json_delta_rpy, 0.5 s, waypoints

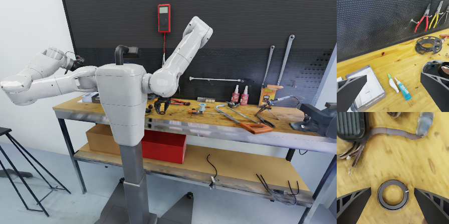R 245 -124 14, 8 15 -98, 88 -47 0, 63. L 260 394 230, 74 -36 -57, -43 -90 1, 90. Camera -686 -395 443, 89 22 -41, 24 -97 0

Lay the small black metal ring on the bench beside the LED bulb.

{"right": {"position": {"x": 0.7, "y": -0.8, "z": 0.5}, "grip": 0.34}}
